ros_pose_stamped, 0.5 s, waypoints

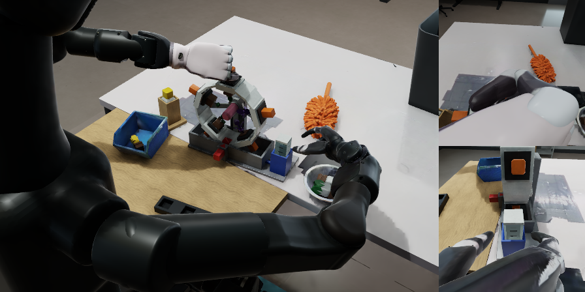R 577 -174 123, -7 91 -41, 100 8 -1, 50, tips -13 81 170, -12 141 177, -20 98 121, -39 101 117, -57 106 111. L 568 31 263, 81 0 -58, 2 -100 2, 18, tips 8 103 162, 7 145 175, 24 114 117, 31 107 108, 55 106 110. Camera -214 -485 834, 62 44 -65, 57 -82 -2
right_pose: {position: {x: 0.5769, y: -0.1738, z: 0.1235}, orientation: {x: -0.571, y: -0.614, z: -0.368, w: 0.402}}
right_gripper: {position: 0.0502}
right_thumb: {thumb_x: -0.0133, thumb_y: 0.0811, thumb_z: 0.1697}
right_index: {index_x: -0.0118, index_y: 0.1407, index_z: 0.1768}
right_middle: {middle_x: -0.0201, middle_y: 0.0985, middle_z: 0.1212}
right_ring: {ring_x: -0.0393, ring_y: 0.1006, ring_z: 0.1169}
right_little: {little_x: -0.0572, little_y: 0.1064, little_z: 0.1113}
left_pose: {position: {x: 0.5677, y: 0.0310, z: 0.2629}, orientation: {x: 0.889, y: 0.012, z: 0.458, w: 0.006}}
left_gripper: {position: 0.0184}
left_thumb: {thumb_x: 0.0081, thumb_y: 0.1032, thumb_z: 0.1625}
left_index: {index_x: 0.0070, index_y: 0.1449, index_z: 0.1749}
left_middle: {middle_x: 0.0240, middle_y: 0.1137, middle_z: 0.1169}
left_ring: {ring_x: 0.0309, ring_y: 0.1065, ring_z: 0.1083}
left_little: {little_x: 0.0548, little_y: 0.1060, little_z: 0.1101}

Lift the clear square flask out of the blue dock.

right_pose: {position: {x: 0.5769, y: -0.1738, z: 0.1235}, orientation: {x: -0.571, y: -0.614, z: -0.369, w: 0.402}}
right_gripper: {position: 0.0547}
right_thumb: {thumb_x: -0.0133, thumb_y: 0.0814, thumb_z: 0.1696}
right_index: {index_x: -0.0118, index_y: 0.1405, index_z: 0.1767}
right_little: {little_x: -0.0571, little_y: 0.1064, little_z: 0.1112}
left_pose: {position: {x: 0.5678, y: 0.0310, z: 0.2540}, orientation: {x: 0.890, y: 0.010, z: 0.455, w: 0.008}}
left_gripper: {position: 0.0000}
left_thumb: {thumb_x: 0.0080, thumb_y: 0.1025, thumb_z: 0.1628}
left_index: {index_x: 0.0070, index_y: 0.1443, index_z: 0.1748}
left_little: {little_x: 0.0548, little_y: 0.1061, little_z: 0.1100}
